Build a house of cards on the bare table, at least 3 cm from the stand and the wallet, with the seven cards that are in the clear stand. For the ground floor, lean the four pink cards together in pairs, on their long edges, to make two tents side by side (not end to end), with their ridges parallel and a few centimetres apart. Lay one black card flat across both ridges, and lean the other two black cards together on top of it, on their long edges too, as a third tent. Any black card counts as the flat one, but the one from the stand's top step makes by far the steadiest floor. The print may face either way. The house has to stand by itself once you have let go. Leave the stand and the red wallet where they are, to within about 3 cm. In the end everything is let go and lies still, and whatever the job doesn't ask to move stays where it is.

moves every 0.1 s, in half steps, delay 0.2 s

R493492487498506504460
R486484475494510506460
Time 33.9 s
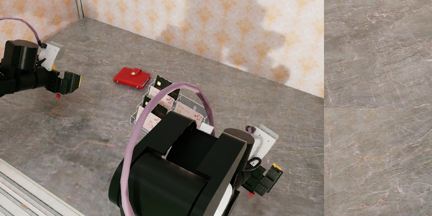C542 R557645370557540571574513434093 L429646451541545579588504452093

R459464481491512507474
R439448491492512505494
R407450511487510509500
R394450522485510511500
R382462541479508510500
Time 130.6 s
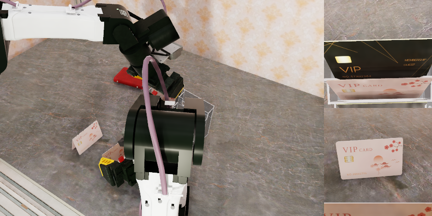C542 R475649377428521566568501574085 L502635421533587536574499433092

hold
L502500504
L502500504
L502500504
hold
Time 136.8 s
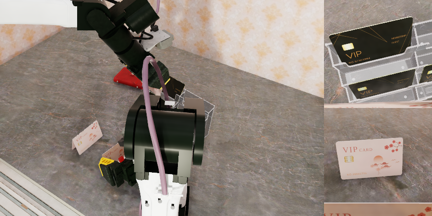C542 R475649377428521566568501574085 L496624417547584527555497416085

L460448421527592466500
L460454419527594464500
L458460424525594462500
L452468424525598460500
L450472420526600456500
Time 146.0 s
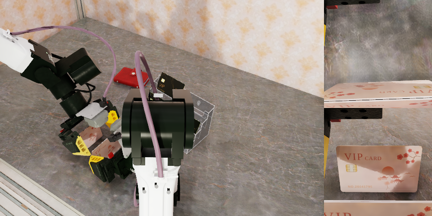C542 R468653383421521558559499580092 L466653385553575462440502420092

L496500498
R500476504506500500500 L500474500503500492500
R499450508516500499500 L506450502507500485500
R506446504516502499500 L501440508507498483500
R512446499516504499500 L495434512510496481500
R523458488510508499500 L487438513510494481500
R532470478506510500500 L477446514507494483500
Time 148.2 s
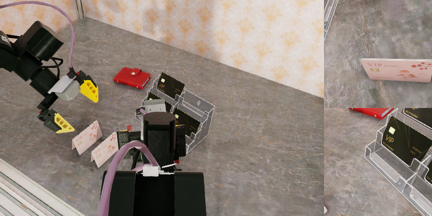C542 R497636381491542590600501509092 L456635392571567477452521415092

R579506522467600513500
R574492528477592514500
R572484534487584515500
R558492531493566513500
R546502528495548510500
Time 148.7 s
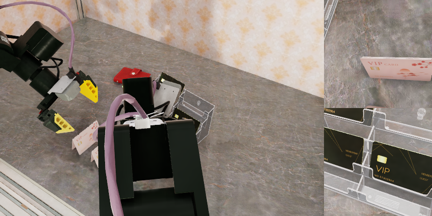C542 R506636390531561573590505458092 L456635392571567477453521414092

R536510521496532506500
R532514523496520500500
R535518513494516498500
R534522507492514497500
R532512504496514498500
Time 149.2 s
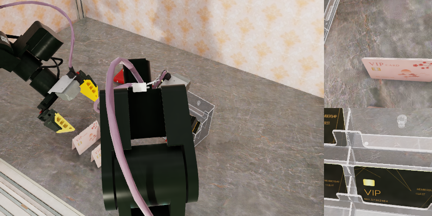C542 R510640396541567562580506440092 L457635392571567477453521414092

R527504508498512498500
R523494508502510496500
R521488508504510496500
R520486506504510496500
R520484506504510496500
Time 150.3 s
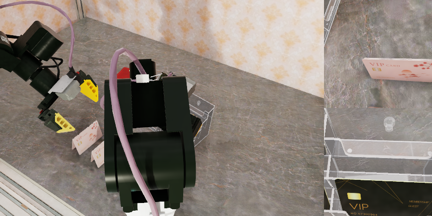C542 R514642398546567558577503436092 L457635392571567477453521414092

hold
hold
hold
hold
R507502511500502500500
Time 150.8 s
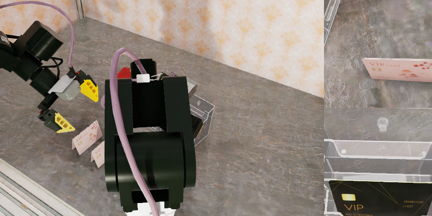C542 R515642397546568557576502435092 L457635392571567477453521414092

R515504519500504500500
R515504517
R511512511498504500500
R508514507
R508516507496502500500
R508516507
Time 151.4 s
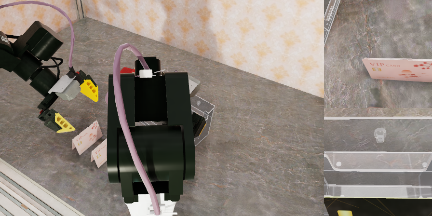C542 R517644400548568555574502433092 L457635392571567477453521414092

R508514507498502500500
R504512504
R502510502498502500500
R502508502
R502504502
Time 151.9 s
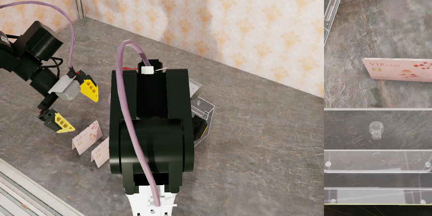C542 R519647400549570552574500432092 L457635392571567477453521414092

hold
hold
hold
R502502500500500500489
R502500500500500500489
R500500500500500500494
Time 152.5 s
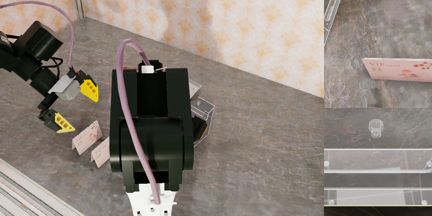C542 R519648401549570552573500432090 L457635392571567477453521414092

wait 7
R502472506508500501500
R503446512516500501500
R507422519522502500500
R510398523528504500500
R509386517532502501500
R506386506530502500500
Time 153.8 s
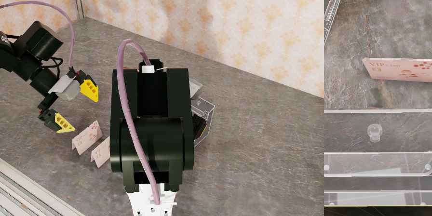C542 R519646401549569553573501431085 L457635392571567477453521414092

R494392500528494500500
R482400501524486500500
R470410494518470495500
R459422487515454491500
R438438467511428487500 L514474525496476502500
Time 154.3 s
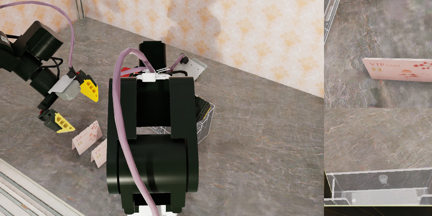C542 R520630403549561563573511432085 L457635392571567477453521414092

R422450452511408483500 L530448551494452504500
R413458437514390477500 L570430580488422501500
R405460432520378475500 L607416599486400497500
R401470428522372476500 L619442596480388498500
R396480424524368478500 L615472593476380502500
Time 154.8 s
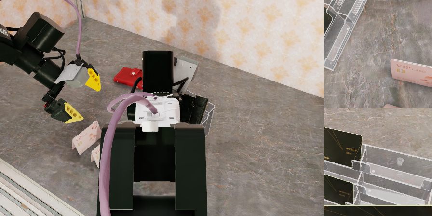C542 R513624392525557578594507465085 L462629399574567492473518405092

R394486417528366480500 L607486589476378500500
R391490409531364482500 L606484587480380496500
R395504408531368488500 L602484580485394493500
R395520406529372494500 L597492574489404493500
R398532414524388502500 L581502565492424495500
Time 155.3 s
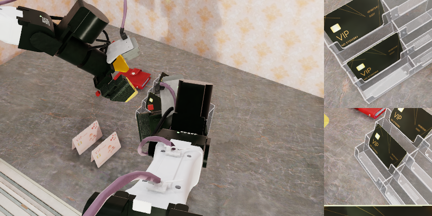C542 R505624378476550583596497529085 L486622412567569528535504406092

R400540424520404506500 L572508554496440498500
R415528455511430511500 L553516540498460500500
R433516483503454512500 L546518532500472500500
R444512492497468514500 L532530529502482504500
R448506494497472514500 L526536528504488506500
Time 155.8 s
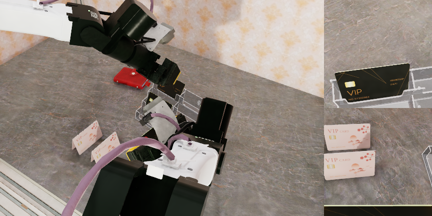C542 R494632369440547565571493570085 L504621422557567547567496426092

R454498492501476512500 L516548525503492510500
R459494491501478512500 L510556523503492512500
R463486489505480512500 L508546521503492510500
R469480490507482511500 L508534523503492508500
R471478490507484511500 L508518521504492504500
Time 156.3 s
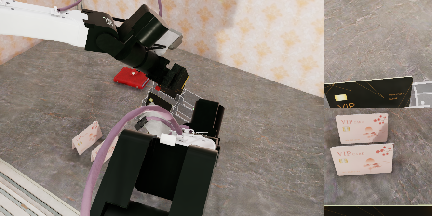C542 R490637370435550557566499575085 L508627424554569548569497428092

R471476490509484511500 L506512521506494504500
R471476490507484511500 L502512520506494504500
R471478488507484511500 L501514518504494504500
R475478490507486511500 L503514518504494504500
R481482490505488510500 L503514518504494504500
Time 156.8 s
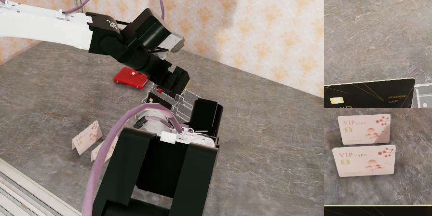C542 R489637370434549556564499577085 L509629424553570548569497428092

R487486493504492506500 L501514516504494504500
R492490495504496504500 L497510510504496504500
R496496498 L498504506
R500498498
hold
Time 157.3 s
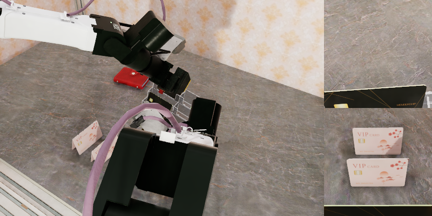C542 R487635369428545553560500580085 L509631426551570550571499430092

hold
hold
hold
R502504500
R502504498
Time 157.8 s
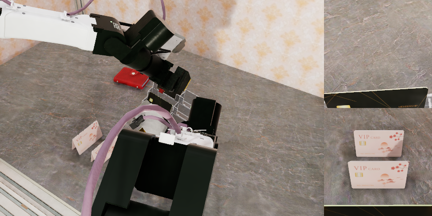C542 R486634369428544553559500580085 L509630427550570551571500430092

R502504500
R502504500
hold
hold
hold
hold
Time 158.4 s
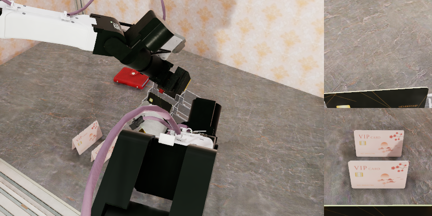C542 R486634369428544554559499580085 L509630427550570551571500430092

L504504506500498500500
L507506513498494500500
L509512515498494500500
L505514514
L499512510
L501510508
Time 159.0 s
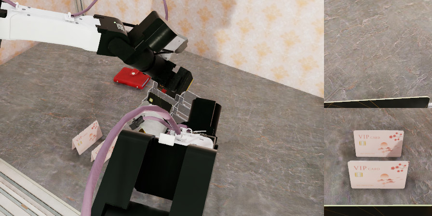C542 R486634369428544554559499580085 L510631428550570551572500431092

L503510508500496500500
L504508506
L502510506
L498512506500496502500
L498508504
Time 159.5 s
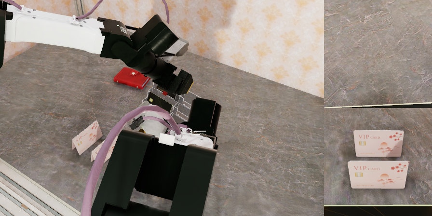C542 R486634369428544554560499580085 L511634429548571551572501431092

L498508504
L498504504
L498498504
L498498504
L498498504
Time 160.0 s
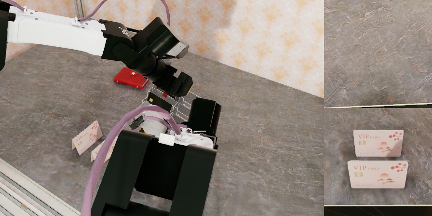C542 R486635369428544554560499580085 L511636429547572551573501431092

L500498504
hold
hold
L500500500500500500489
L500502500500500500489
L500502500500500500494
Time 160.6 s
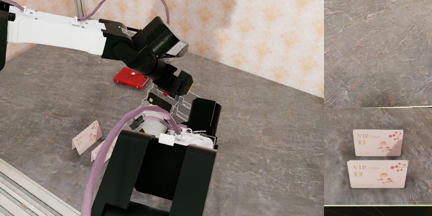C542 R487635369428544554560499580085 L510635430547571552574501432090

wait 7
L502474502500500494500
L506444506503500488500
L507416513505498482500
L511390517508498477500
L505374510508498473500
L500366502508500473500
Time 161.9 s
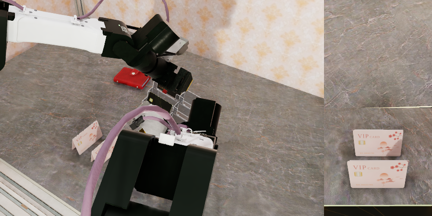C542 R487635369428544554560499580085 L511633431548570553574500433085

L489366489504500476500
L482364478502500478500
L453382454489500491500
L427406432478502504500
L395434406462502519500
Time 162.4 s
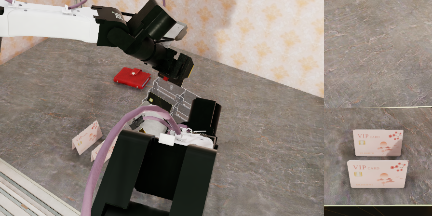C542 R487635369428544554560499580085 L511623432551567554575496434085

L375458382449504530500
L368476367439504537500
L364490363432506543500
L362508367428504547500
L358522370424502548500
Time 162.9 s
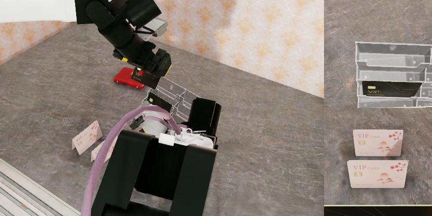C542 R487635369428544554560499580085 L493619419537584539578495438085

L367530377428504543500
L379534382433504535500
L395542404448504528500
L412540425460502521500
L440544451472500522500
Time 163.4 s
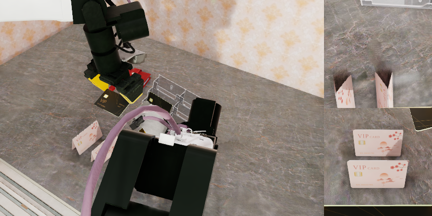C542 R487635369428544554560499580085 L474629401511599504579494439085

L462550469480500523500
L480538478485500517500
L481542480484500519500
L481532480487500515500
L483518481487498511500
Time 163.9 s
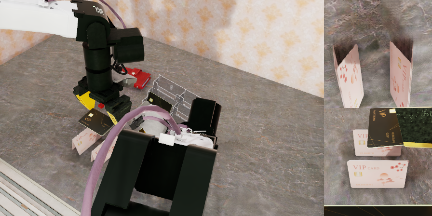C542 R487635369428544554560499580085 L466640396496600494580499440085

L483506481487498507500
L485502481490498505500
L485500481490500505500
L485500481490500505500
L485500481490500505500
L485500481490500505500
L485500483490500505500
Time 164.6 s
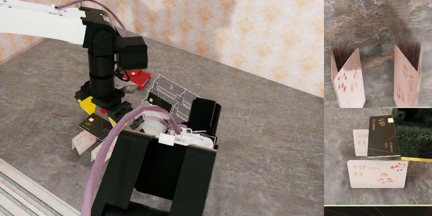C542 R487635369428544554560499580085 L465643396493599492580501440085

L483500485492500505500
L483500489494500506500
L485500493496500506500
L490496495
L494496500
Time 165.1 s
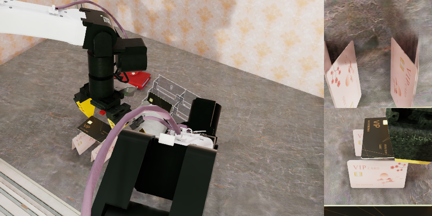C542 R487635369428544554560499580085 L465644394492599488580499440085

L498496500
hold
hold
hold
hold
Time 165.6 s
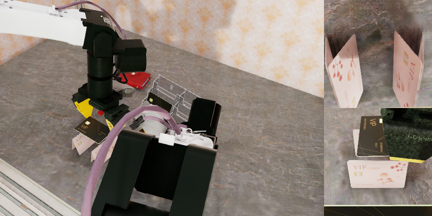C542 R487635369428544554560499580085 L463644393490599487580500440085

hold
L500506502
L500514504
L502520504500502500500
L508518507
L511518507
L510524505500502498500
L510524505
L512522505
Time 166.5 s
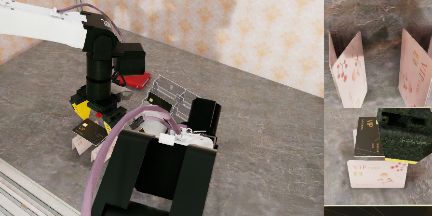C542 R487635369428544554560499580085 L461646393488598486581502441085

L512522505
L512520505
L514518505
L514516505
L514516505
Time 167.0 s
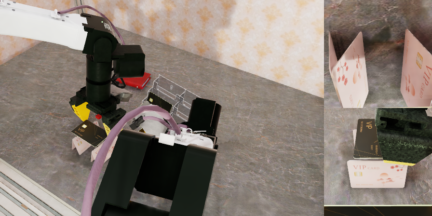C542 R487635369428544554560499580085 L461647393487598486581502441085

L514516505
L512516503
L506512502
L504508500
hold
